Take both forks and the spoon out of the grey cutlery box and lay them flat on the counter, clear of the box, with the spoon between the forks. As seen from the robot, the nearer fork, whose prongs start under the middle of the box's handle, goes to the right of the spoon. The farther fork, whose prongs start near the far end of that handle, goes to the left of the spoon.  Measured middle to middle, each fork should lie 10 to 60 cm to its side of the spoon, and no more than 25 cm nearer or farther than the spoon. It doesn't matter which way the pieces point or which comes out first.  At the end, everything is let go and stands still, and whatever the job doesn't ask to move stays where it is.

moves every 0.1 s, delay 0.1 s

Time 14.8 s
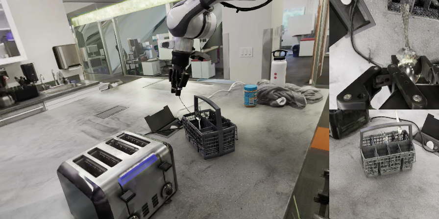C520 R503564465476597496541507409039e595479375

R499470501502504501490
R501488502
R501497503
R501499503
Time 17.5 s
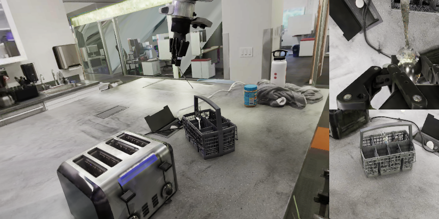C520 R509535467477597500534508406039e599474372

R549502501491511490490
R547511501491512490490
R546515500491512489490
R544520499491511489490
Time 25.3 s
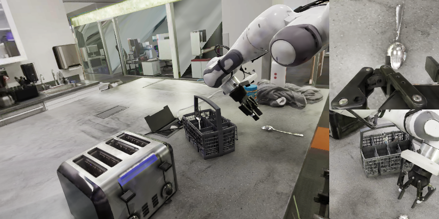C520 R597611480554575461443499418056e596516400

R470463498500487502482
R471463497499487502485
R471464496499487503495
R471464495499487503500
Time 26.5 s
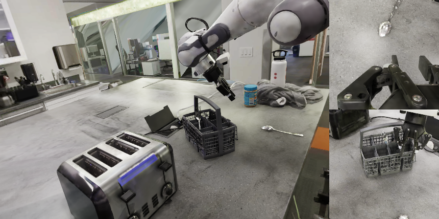C520 R567582479556581483472499404037e588503389

R468468491500485502500
R468469491500485502500
R467469491500484502500
R466470492500484502500
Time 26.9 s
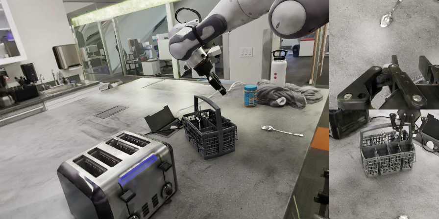C520 R556574477556583491484500401037e585499385

R465472492500483502500
R464474492501483502500
R463476492501483502500
R460480492501482503500
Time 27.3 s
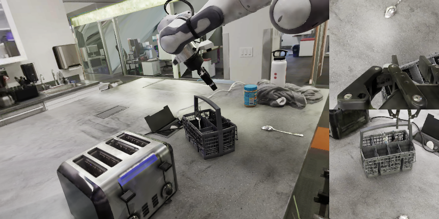C520 R546568475554584498495501400037e583497382

R458484493502481503500
R457491495502480503500
R455497496503480503500
R456507498503481503500
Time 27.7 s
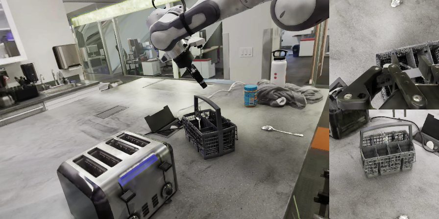C520 R534563471551586507510503400037e581496378

R458515499503481502500
R471515502502486501500
R478522504502488500500
R483525506502489500500
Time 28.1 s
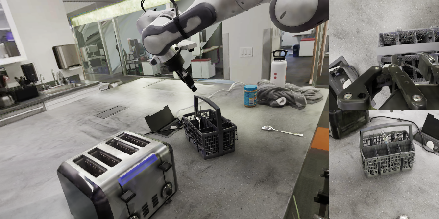C520 R523567469548587515522505403037e578498376

R484526507502489501500
R487520505501490500500
R491518503501492500500
R494515503501493500500
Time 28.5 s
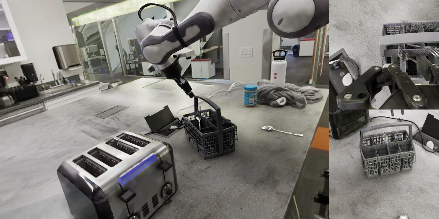C520 R520572470547587518526506404037e577500376

R495515503501493500500
R497514502501493500500
R497514502501493500500
R497514502501494500500
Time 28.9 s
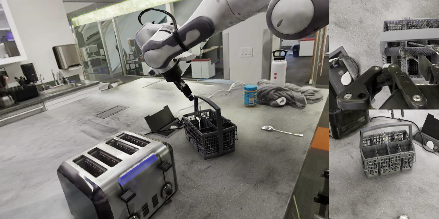C520 R520576471546587519528506404037e577500376

R497513501501494500500
R497511501501494500500
R496509501501494501500
R496506501501495501500
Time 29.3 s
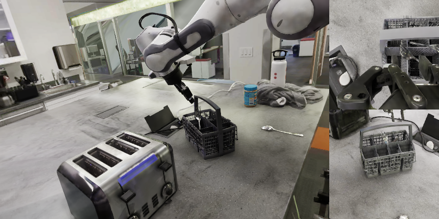C520 R520579471546587519529506404037e577500376

R496504501501495501500
R497503501501495500500
R497503501501495500500
R498502499500496500500
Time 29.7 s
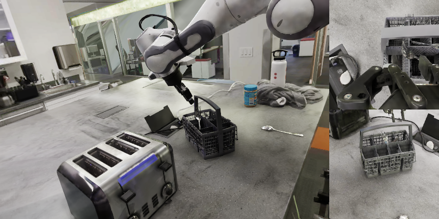C520 R520580471546587520530506405037e577500376

R499500498
R500498497
R501496498
R501497499
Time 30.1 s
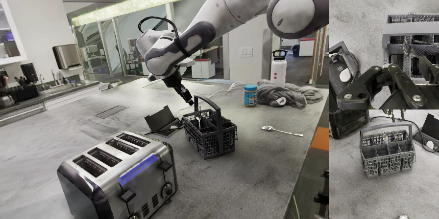C520 R519581471545587522533507406037e577500376

R501498499
hold
hold
hold
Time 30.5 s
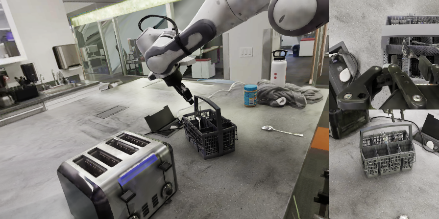C520 R519580471545587522533506406037e577499376

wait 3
R503508501496503499500
R506516501492505498500
R511525501489506497500
R511530503488507498500
R509530504490506499500
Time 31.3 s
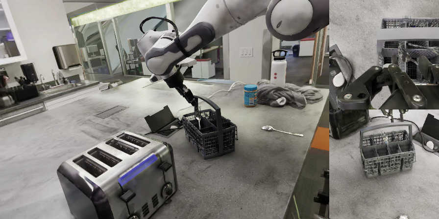C520 R523584470549586515530500405037e577503378

R506527503493504500500
R503522501495503501500
R502517499496502501500
R500513499496502502500
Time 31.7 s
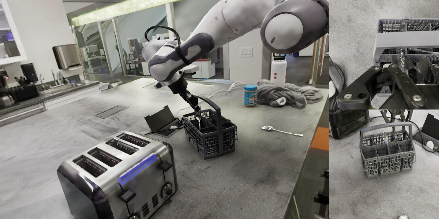C520 R526590472551586510527496404037e577508381

R500512499497502502500
R501513500497502502500
R501514500497501502500
R501514500497501502500
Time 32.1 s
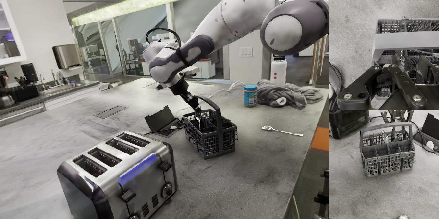C520 R527592472551585510527495404037e577509381

R500514500498501503500
R499512500498501503500
R499509499498501503500
R499506499498502502500
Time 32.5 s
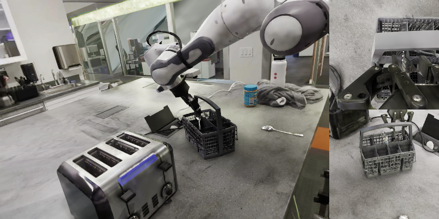C520 R528594472551586510528495404037e577509381

R499505499498502502500
R499504499498502502500
R499504499498502502500
R498504499498502502500
R498503499
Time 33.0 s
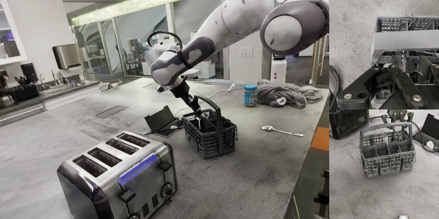C520 R528595472550586509527494404037e577509382

R498502500
R498501501
R498501501
hold
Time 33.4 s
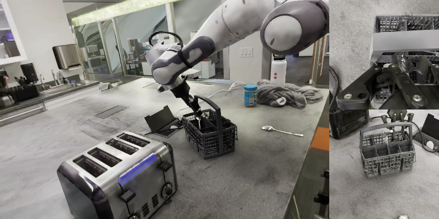C520 R527595472549587507526494404037e577509382

hold
hold
hold
R502498499
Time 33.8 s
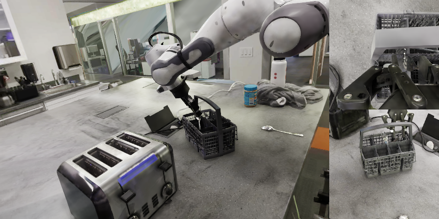C520 R527596472549587508526494404037e577510382

R502498499
R502498499
R501499499
hold
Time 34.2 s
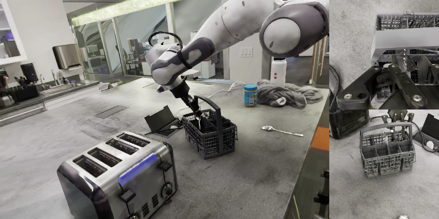C520 R527595472549587507526494404037e577510382

hold
hold
R500500500500500500462
R500500500500500500462
R500500500500500500465
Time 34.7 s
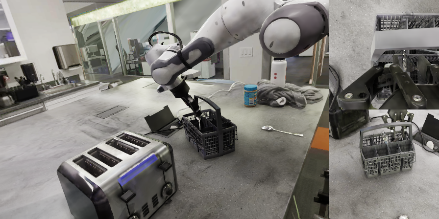C520 R527595472549587507526493404030e577510382

R500500500500500500475
R500500500500500500484
R500501500500500500491
R499503500501500501492
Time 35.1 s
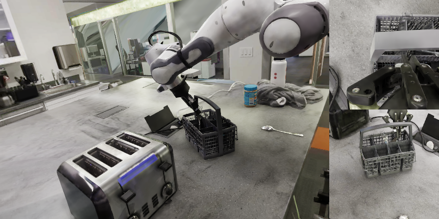C520 R527595472550587507526493404008e577510382

R500503500501500501492
R500503500501500501492
R500503500
R500503500
R500503500
R503498498498497500492
R506493495496493499492
R509488492494490498492
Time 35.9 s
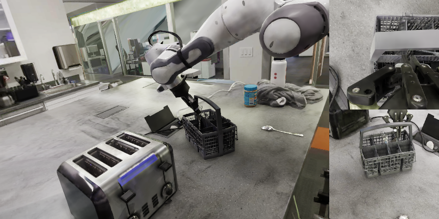C520 R527594472550587507528491404007e577509382

R512484490493488497493
R506481489498487495494
R499479489504486493495
R492478489509484491500
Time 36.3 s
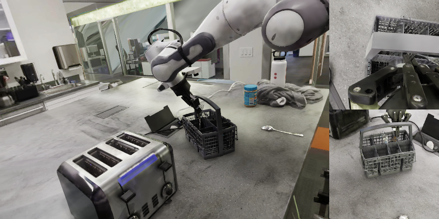C520 R528592470550586507536487408004e577506381

R487477487512482489500
R487471487512482490500
R490466489513483490497
R495458493511485493497
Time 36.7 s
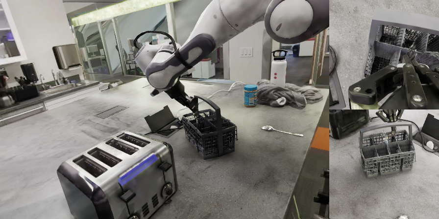C520 R522589466555580523550491414003e575502375

R499452496510487495497
R503445498508489498497
R506441500507490500497
R508436500507490502497
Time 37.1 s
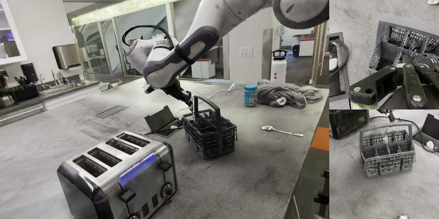C520 R518578464554576536559496420003e575494369

R508433500507489503497
R508430499509489504497
R508428498510489505497
R509447497508491503497
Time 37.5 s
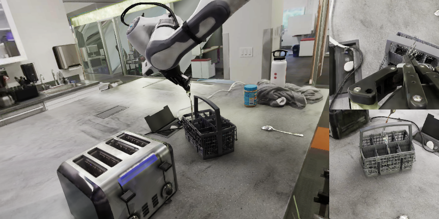C520 R517561466546576545565505425003e581483365

R510467495505494501497
R511484496503496499497
R509493499503497498497
R507495501503497498497
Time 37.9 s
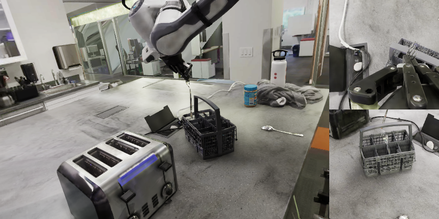C520 R518551464542576549568510427003e586476361

R506493502503497498497
R505491500502498499497
R504492499
R502494499
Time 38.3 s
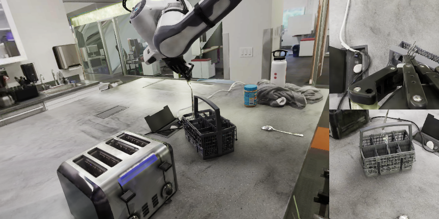C520 R519551465542574552570510429003e587475360

R501497500
hold
R499502501
R499502501
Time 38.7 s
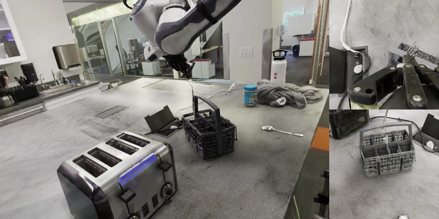C520 R520549464542574552570511429003e588474359

R499501501
R498501501
R498501501
R498501501
R498501501
R498501501
R498501501
R498501501
R498501501
R498501501
R499500502
R499499502
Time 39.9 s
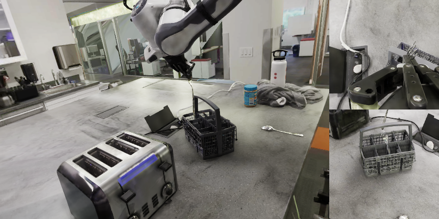C520 R520550464542574552570510430003e588474359

R499499502
hold
hold
hold
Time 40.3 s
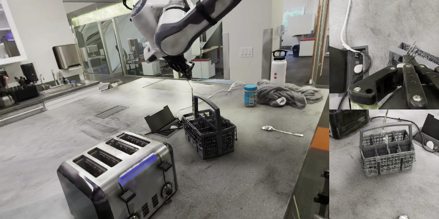C520 R520550465541574552570511430003e588474360

hold
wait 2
R505492496494501501497
R509485492489502502497
R518481482481504504497
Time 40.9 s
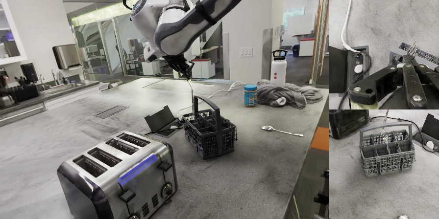C520 R520549465541575552570510430003e588474360

R526479472476505506497
R533482464473505507497
R537486459472505507497
R540494458471505507497
